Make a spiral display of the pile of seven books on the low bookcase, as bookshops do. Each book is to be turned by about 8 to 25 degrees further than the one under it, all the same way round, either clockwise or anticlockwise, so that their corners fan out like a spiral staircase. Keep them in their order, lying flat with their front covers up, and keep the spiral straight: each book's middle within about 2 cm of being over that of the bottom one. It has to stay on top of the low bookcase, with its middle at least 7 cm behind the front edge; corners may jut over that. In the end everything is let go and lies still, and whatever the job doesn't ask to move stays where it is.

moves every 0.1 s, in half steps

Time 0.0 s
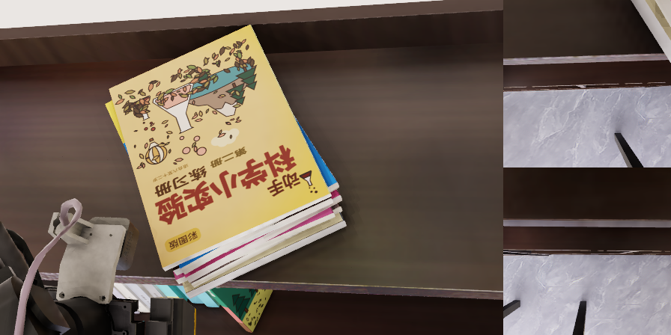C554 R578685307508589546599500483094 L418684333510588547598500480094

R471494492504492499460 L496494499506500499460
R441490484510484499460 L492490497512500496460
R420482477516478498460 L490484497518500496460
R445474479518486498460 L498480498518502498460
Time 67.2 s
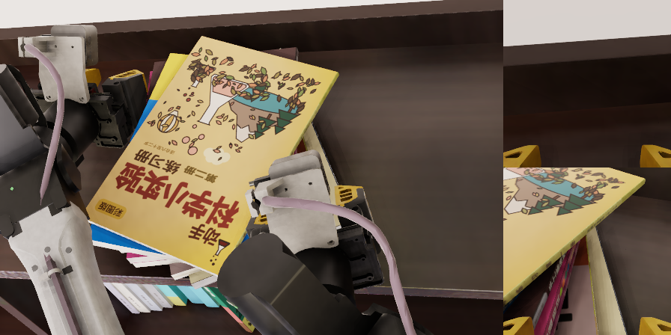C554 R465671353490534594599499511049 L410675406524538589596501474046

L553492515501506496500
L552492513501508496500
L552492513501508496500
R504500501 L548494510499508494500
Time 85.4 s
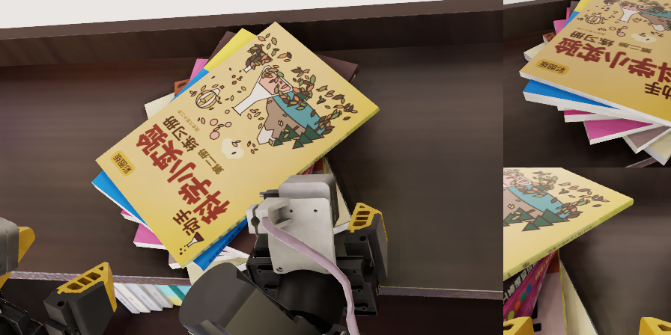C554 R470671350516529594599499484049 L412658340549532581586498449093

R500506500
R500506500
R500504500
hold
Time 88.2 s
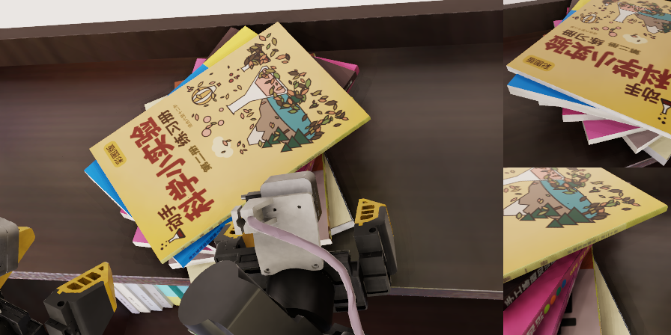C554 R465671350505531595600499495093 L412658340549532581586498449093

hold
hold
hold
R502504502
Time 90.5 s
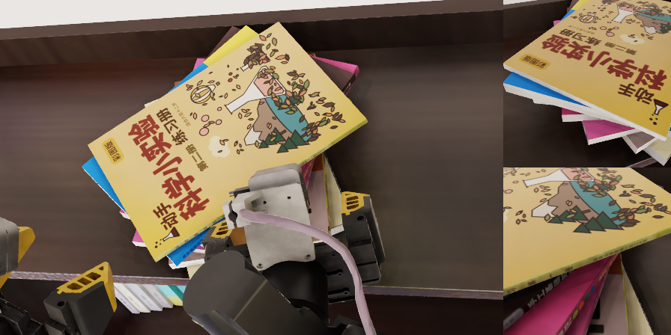C554 R461671351495533594600501505093 L412658340549532581586498449093

R506510501
R506508501499504496500
R506508499497504496500
R508508499
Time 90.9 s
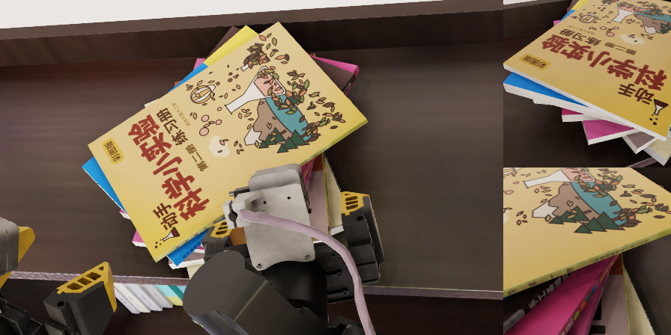C554 R461671351495533594600501505093 L412658340549532581586498449093

R506506499
R506504501
R506504501
R504502501
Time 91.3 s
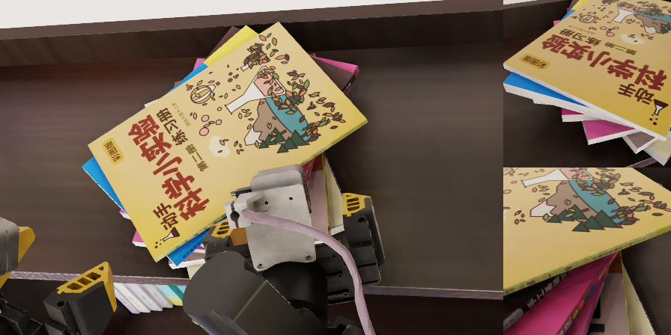C554 R461671351495533594600502504093 L412658340549532581586498449093

R504502501
R502502502
hold
R498502502
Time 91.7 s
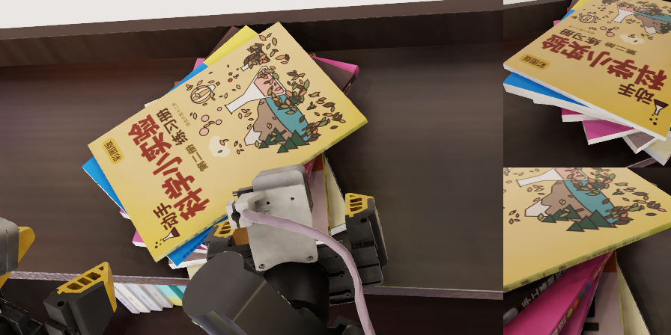C554 R462671351497533594600501503093 L412658340549532581586498449093

R498504502
R498504502
R498504502
R509494493508512497500
R518484481514526496500
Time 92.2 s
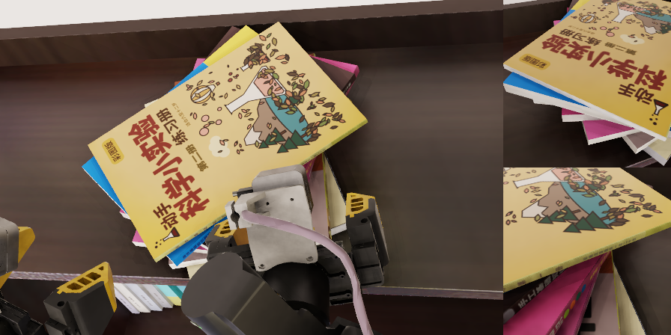C554 R463671351501532595600498500093 L412658340549532581586498449093

R521466477522532497500
R518436471529532504500
R522428467523508509500
R525422458514488512500
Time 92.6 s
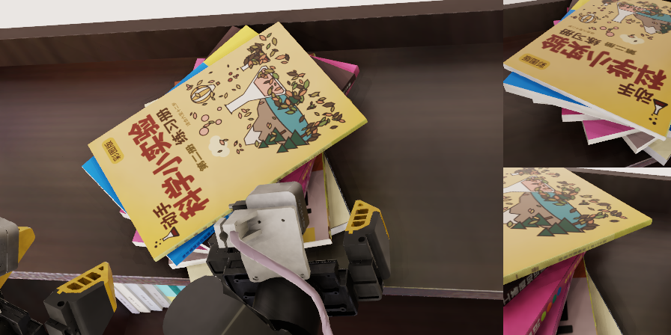C554 R465670350514523596599492488093 L412658340549532581586498449093

R529418450504470514500
R527410444500458516500
R516414441499452522500
R513418446500452526500
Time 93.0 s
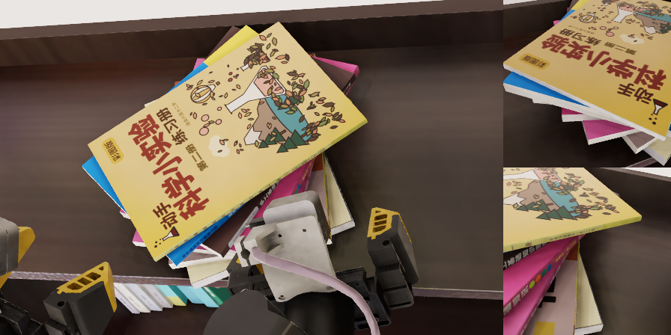C554 R469668343500528596599488503093 L412658340549532581586498449093

R509428448497452525500
R505436451495454525500
R502440455497462523500
R500440456497466523500
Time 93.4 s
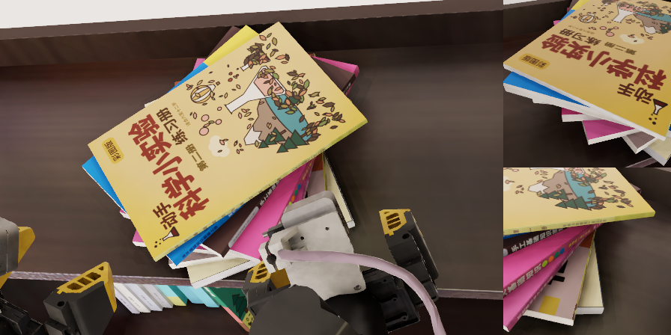C554 R470666340484534593597490520093 L412658340549532581586498449093

R500442456497468523500
R504440457497468523500
R506438459499472522500
R506434459499474522500
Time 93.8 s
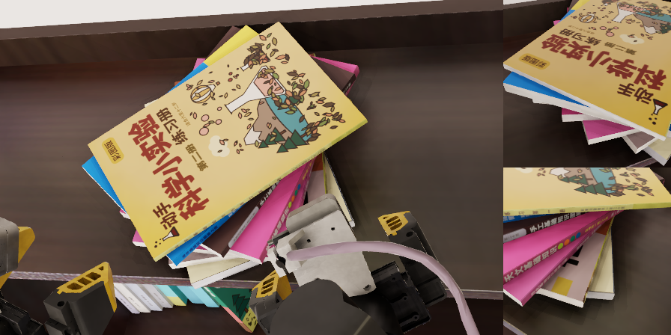C554 R470667337475539588594490531093 L412658340549532581586498449093

R504436457499474522500
R505436463501480524500
R506432467505486524500
R506432469505490524500
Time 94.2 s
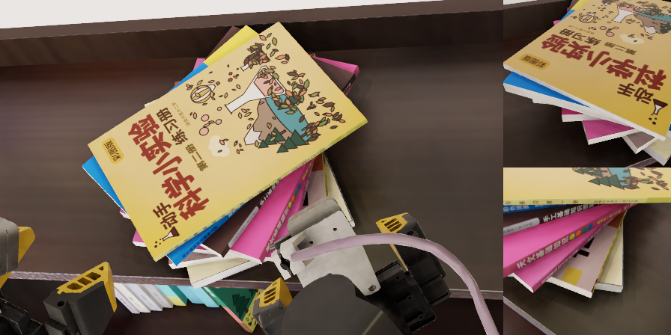C554 R470668336470542586592491537093 L412658340549532581586498449093

R508434471505492524500
R508432471508492525500
R508430473508492525500
R509436475507494521500
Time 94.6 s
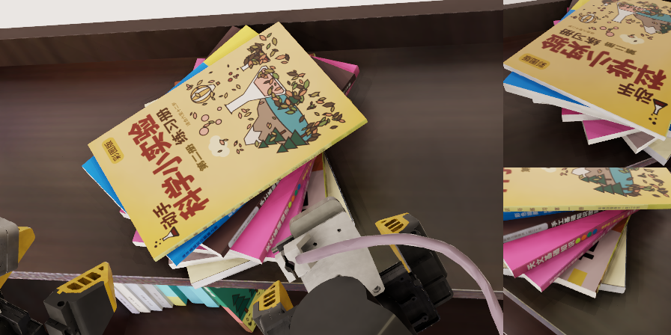C554 R470664334466540585592494540093 L412658340549532581586498449093

R506456483504496518500
R501476492502500512500
R498496498
hold
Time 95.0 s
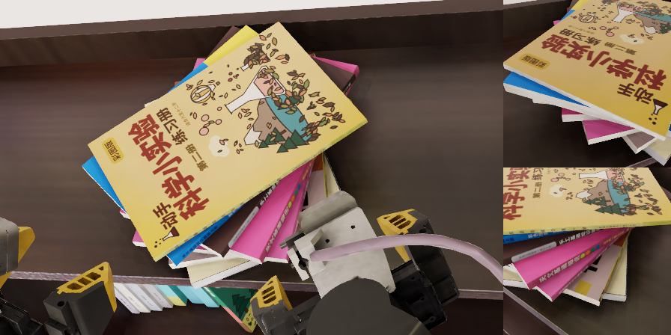C554 R471659332462536585592500540093 L412658340549532581586498449093

hold
hold
hold
hold
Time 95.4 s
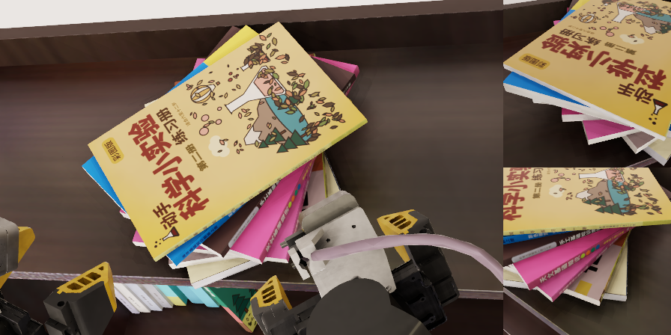C554 R471659332462536585592500540093 L412658340549532581586498449093

hold
hold
hold
hold
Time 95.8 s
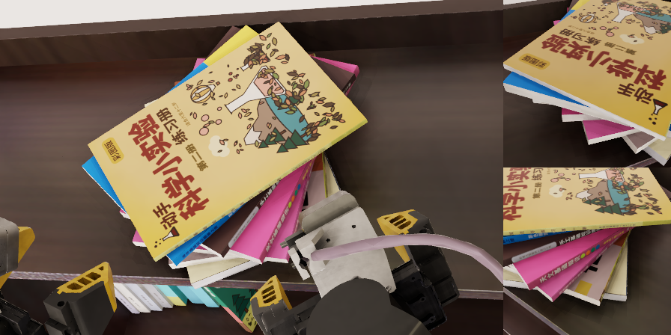C554 R471659332462536585592500540093 L412658340549532581586498449093

hold
hold
hold
hold
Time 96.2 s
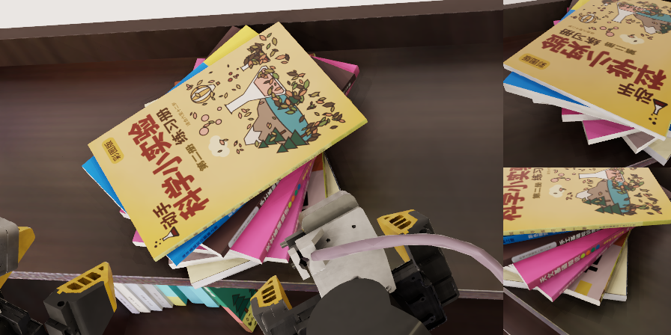C554 R471659332462536585592500540093 L412658340549532581586498449093

done
